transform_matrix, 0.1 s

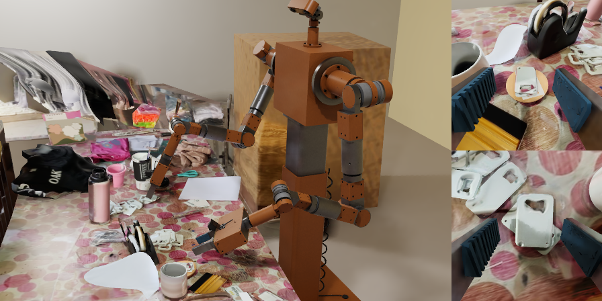R 579 -202 39, 39 -15 -91, -38 -92 -1, 62. L 553 366 102, 79 -37 -49, -43 -90 -1, 56. Camera 945 1677 904, -32 -88 -34, -94 34 0
right matrix: 0.835 -0.385 0.394 0.579 -0.353 -0.923 -0.154 -0.202 0.423 -0.010 -0.906 0.039; gripper: 0.062
left matrix: 0.440 -0.429 0.789 0.553 -0.216 -0.903 -0.370 0.366 0.872 -0.008 -0.490 0.102; gripper: 0.056

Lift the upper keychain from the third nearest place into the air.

right matrix: 0.829 -0.401 0.391 0.578 -0.363 -0.916 -0.168 -0.206 0.426 -0.003 -0.905 0.034; gripper: 0.063
left matrix: 0.454 -0.428 0.782 0.553 -0.215 -0.904 -0.369 0.364 0.865 -0.001 -0.502 0.098
